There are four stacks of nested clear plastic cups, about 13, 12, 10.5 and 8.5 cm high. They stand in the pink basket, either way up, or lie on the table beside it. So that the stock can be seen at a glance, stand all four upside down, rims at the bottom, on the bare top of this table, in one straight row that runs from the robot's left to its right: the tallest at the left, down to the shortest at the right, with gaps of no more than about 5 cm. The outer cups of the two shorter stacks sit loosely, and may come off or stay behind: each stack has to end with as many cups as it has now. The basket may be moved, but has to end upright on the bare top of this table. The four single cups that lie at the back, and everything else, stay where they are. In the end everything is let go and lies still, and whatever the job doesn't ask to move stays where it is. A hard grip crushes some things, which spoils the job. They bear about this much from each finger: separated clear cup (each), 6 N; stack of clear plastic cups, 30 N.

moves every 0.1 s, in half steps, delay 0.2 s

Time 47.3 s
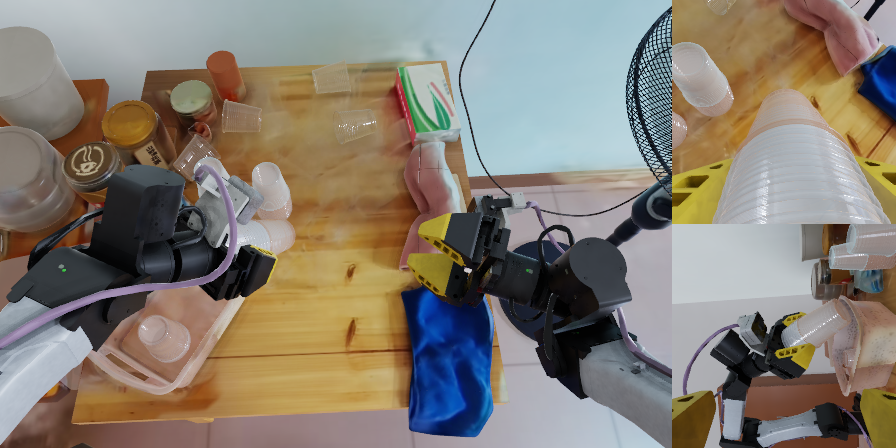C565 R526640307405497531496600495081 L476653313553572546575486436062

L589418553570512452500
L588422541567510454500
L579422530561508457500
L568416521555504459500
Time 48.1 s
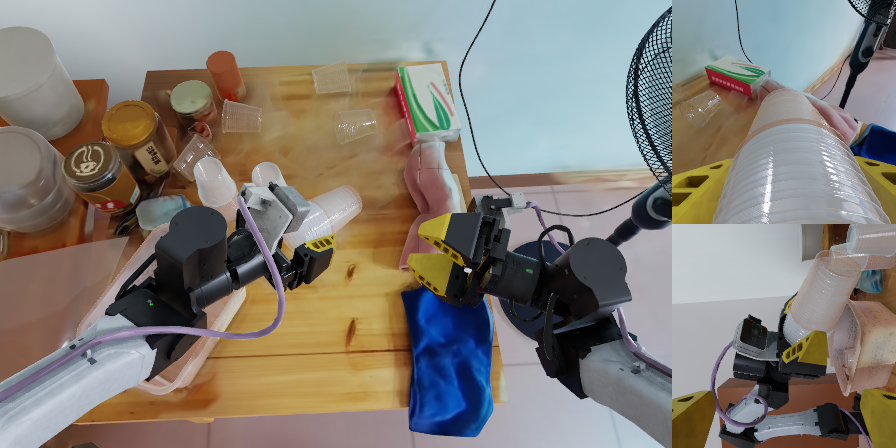C565 R526640307405497531496600495081 L496649320572533562566495425062

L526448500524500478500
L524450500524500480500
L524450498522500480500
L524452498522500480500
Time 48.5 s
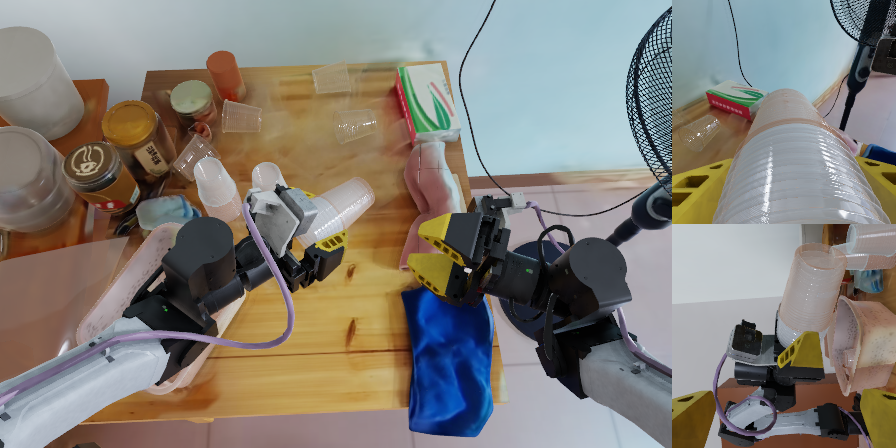C565 R526640307405497531496600495081 L499647319574524563566497425062

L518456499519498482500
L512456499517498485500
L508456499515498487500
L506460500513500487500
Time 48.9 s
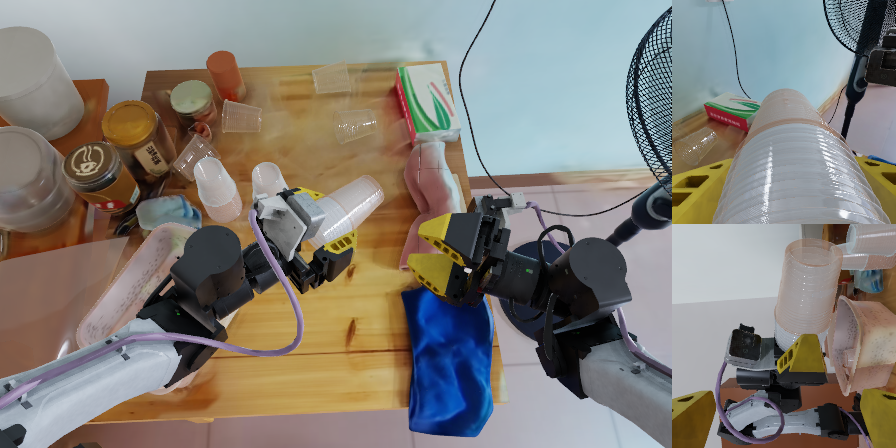C565 R526640307405497531496600495081 L502647319574518565566498425062

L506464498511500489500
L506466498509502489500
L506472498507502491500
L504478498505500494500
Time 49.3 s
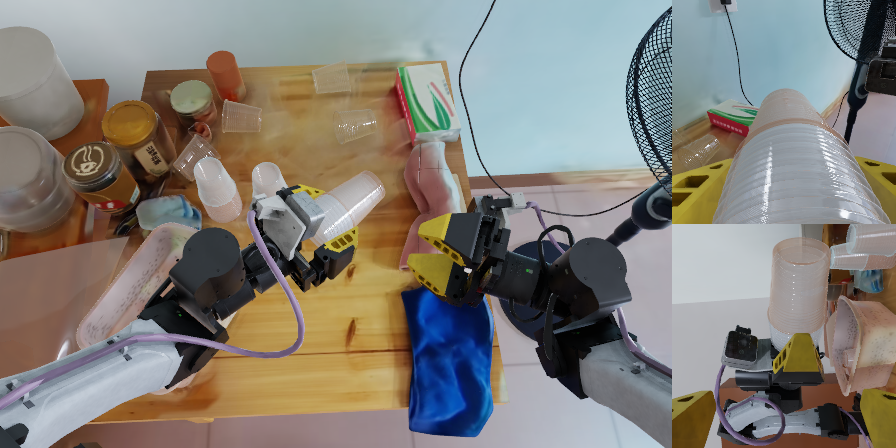C565 R526640307405497531496600495081 L502644319574515565566499425062

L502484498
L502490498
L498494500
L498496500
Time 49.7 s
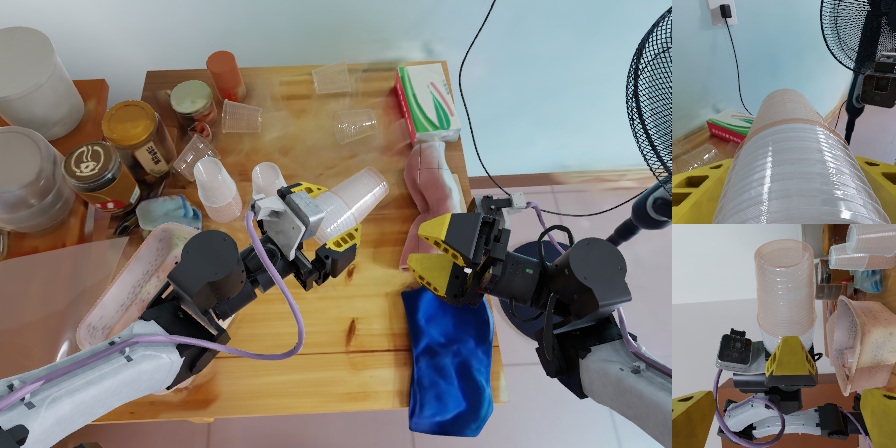C565 R526640307405497531496600495081 L503642319575511565566499425062

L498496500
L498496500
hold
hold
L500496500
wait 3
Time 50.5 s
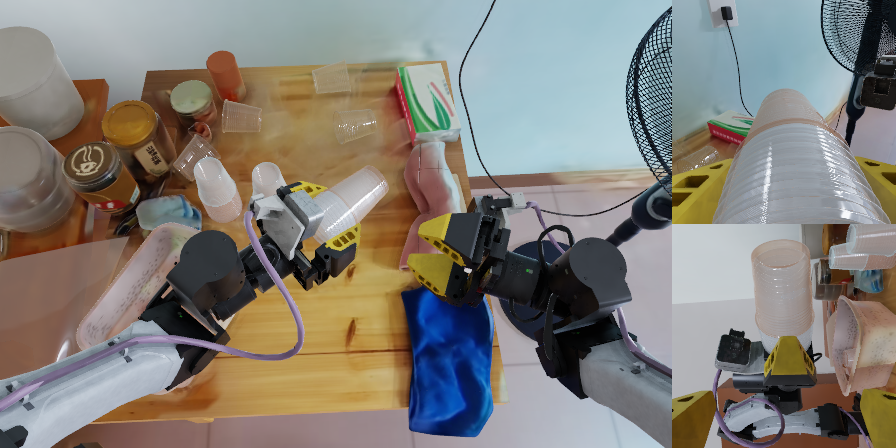C565 R526640307405497531496600495081 L502642319575511566566499425062

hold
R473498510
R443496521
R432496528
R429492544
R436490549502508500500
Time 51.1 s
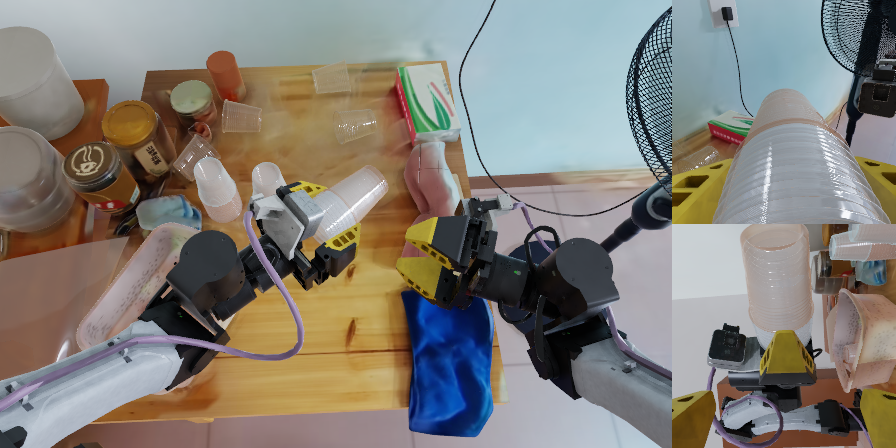C565 R519640306404498526496600494081 L502642319574511566566499425062

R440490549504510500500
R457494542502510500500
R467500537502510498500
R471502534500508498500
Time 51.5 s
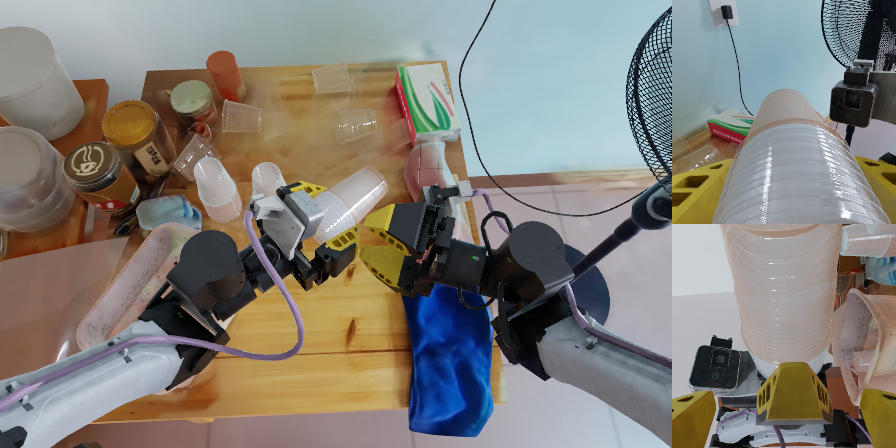C565 R509639310404497526495600495081 L502642319574511566566499425062

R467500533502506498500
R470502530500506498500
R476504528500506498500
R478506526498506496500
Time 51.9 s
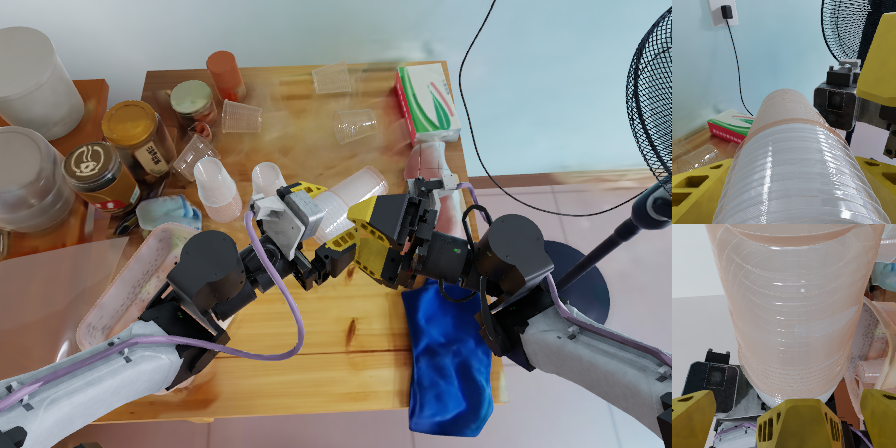C565 R504638312404496527495600496081 L502642319575511566566499425062

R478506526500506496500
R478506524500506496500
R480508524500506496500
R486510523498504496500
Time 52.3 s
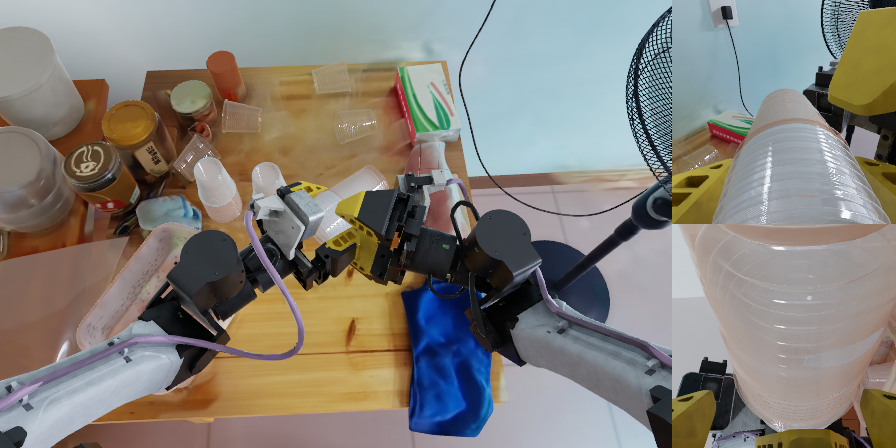C565 R502638313404496528495600497081 L502642319575511566566499425062

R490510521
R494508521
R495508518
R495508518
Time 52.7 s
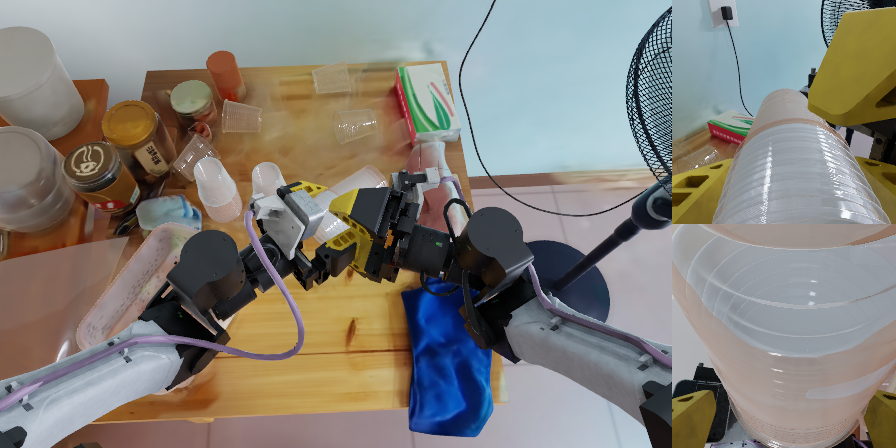C565 R501638314404497528495600496081 L503642319575511566566499425062

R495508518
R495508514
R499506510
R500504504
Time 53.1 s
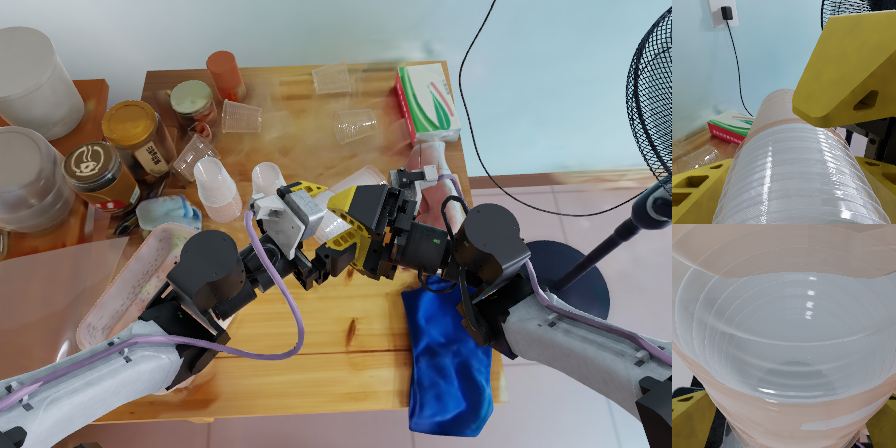C565 R500639315404498529496600496081 L503642319575511566566499425062

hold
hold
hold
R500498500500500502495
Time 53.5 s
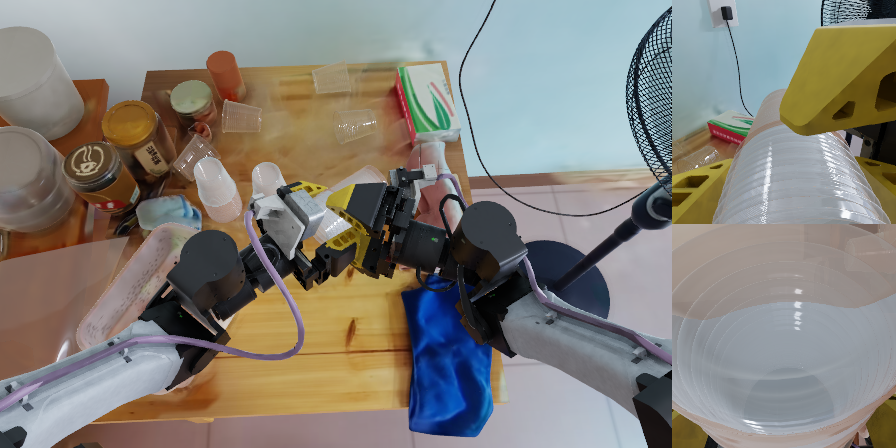C565 R500639316404498530497600495081 L503642319575511566566499425062

R500498500500500502495
R500498500500500502495
R500496500500500502495
R500496500500500502495
R500496500500500502495
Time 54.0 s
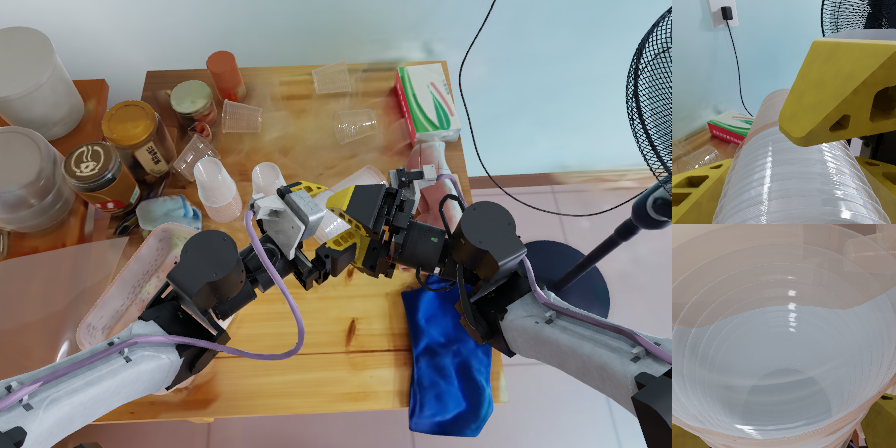C565 R500640316404499530497600495073 L503642319575511566566499425062

R500496500502500502495
R500496500502500502495
R500498500500500500495
R500500500500500500495
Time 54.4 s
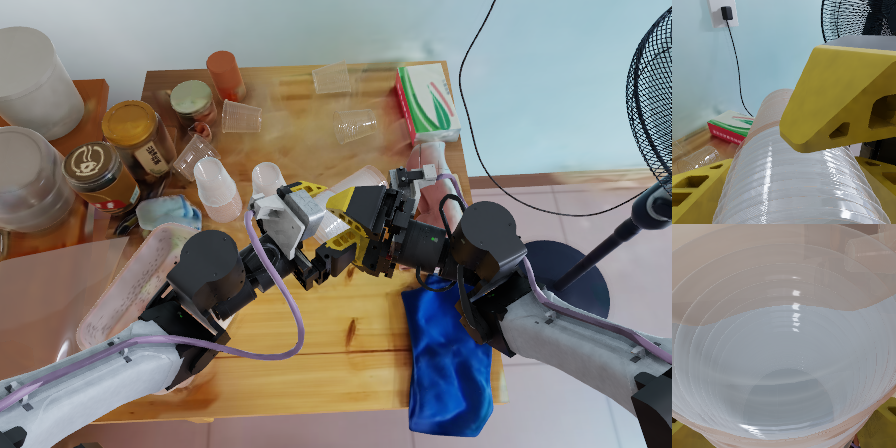C565 R500639316404498530496600496067 L503642319575511566566499425062

R500500500500500500495
R500500498500500500495
hold
hold
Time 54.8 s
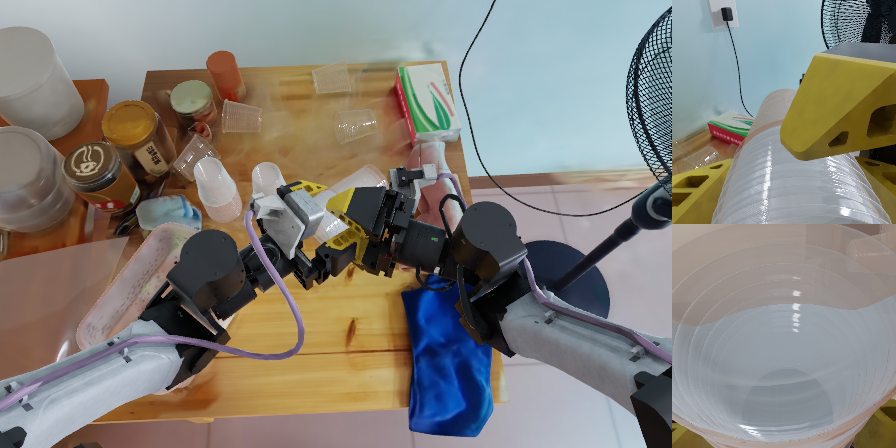C565 R500639316405498530496600496062 L503641319575511566566499425062

hold
R500500500500500500509
hold
hold
hold
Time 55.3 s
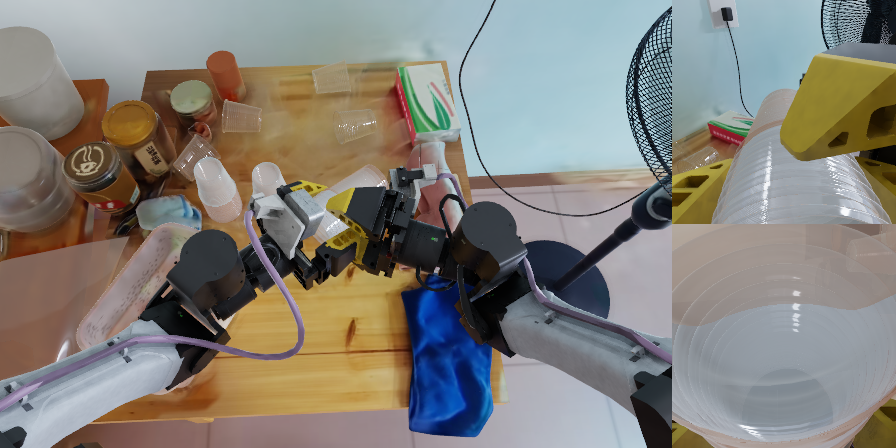C565 R500639316405498530496600496062 L503641319575511566566499425062

R500500500504500494500 L498502500500500500514
R500502500509500487500 L498502500500500500514
R500502500514500481500 L474502482500500500509
R502496500518500478500 L453500462
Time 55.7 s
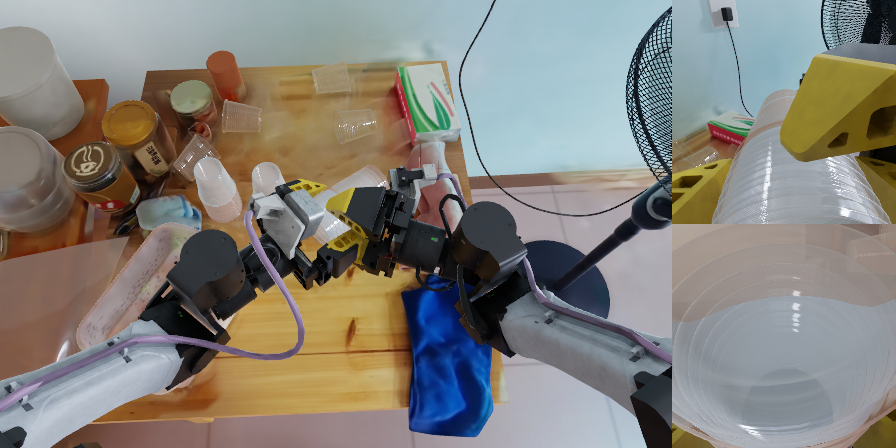C565 R500640316404499530498600496062 L503641319575511566566499425075

R502488498522500476500 L431502445
R502486496526500474500 L425506444
R502488496522500476500 L444518458494502504500
R509500507522502476500 L448532456487504511500
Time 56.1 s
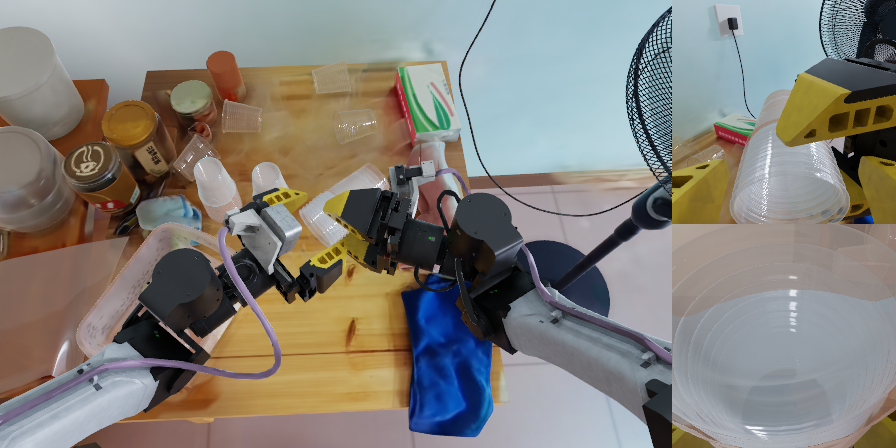C565 R499640317405507530508600504062 L494637312574506567568499426075

R518512521520504476500 L444542454479506516500
R518510521516504481500 L453544462481504516500
R512514523522506476500 L461552467470504523500
R506520528528510470500 L470570472456504532500
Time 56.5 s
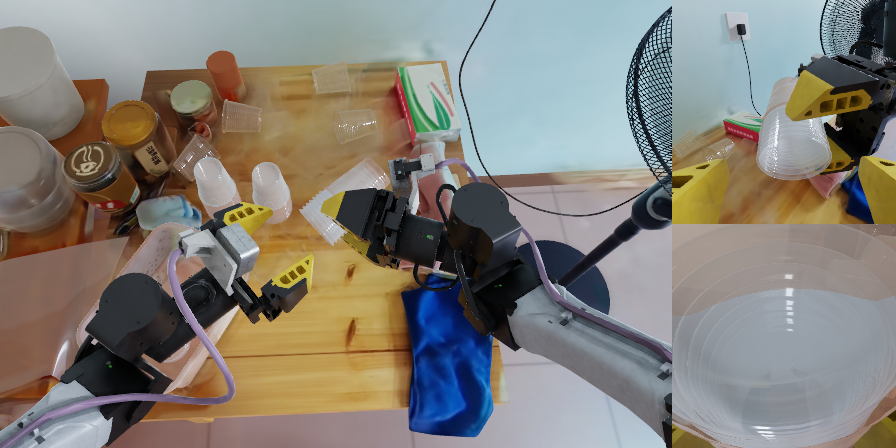C565 R500641318406513532518598513062 L484634306573507568568499427075

R503532534533510463500 L464576477447502540500
R501542538537510457500 L462560475447502540500
R503558540534508453500 L462560473443500541500
R503568540534508451500 L459572467439500543500
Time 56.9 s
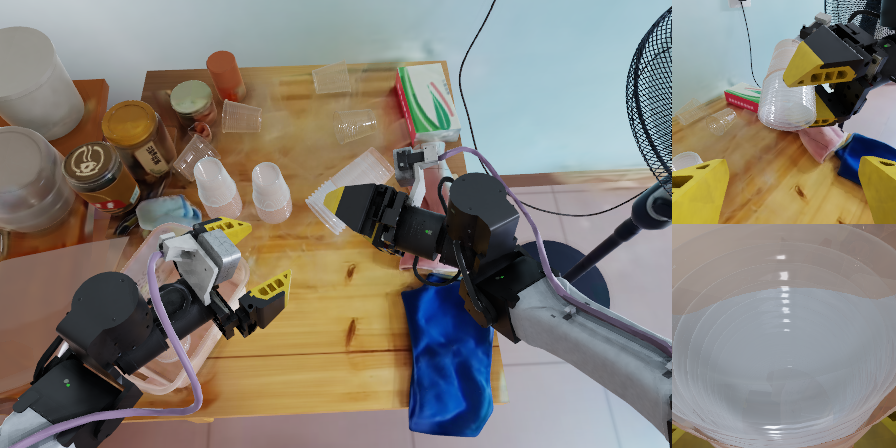C565 R501642322410520540532591525062 L479638303570527566569495428075

R507572542534506451500 L457574463439498543500
R508572544536504449500 L455574464439498545500
R507568542536502449500 L451572464441496545500
R507562542536500449500 L447568464443494545500
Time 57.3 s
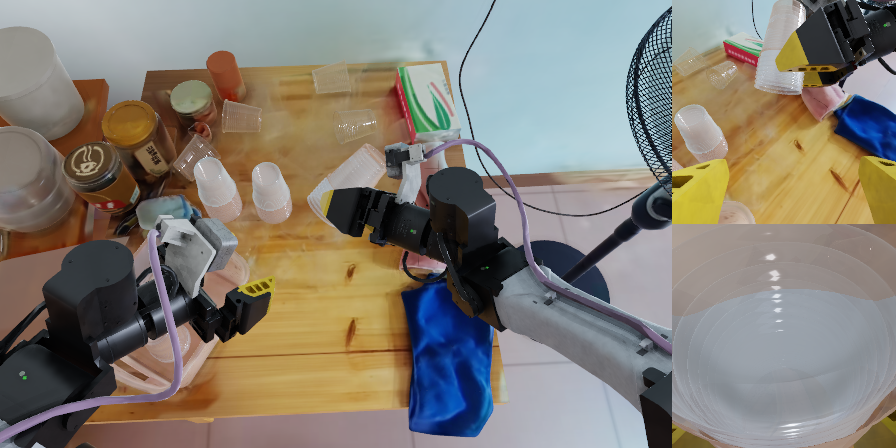C565 R500652328418533547552577537062 L474642301562553558572491431075

R507560540534500449500 L439564463445492545500
R507560542532498449500 L433560461445492545500
R505562540532496447500 L427560462448490546500
R503564540530496447500 L425558460448490546500
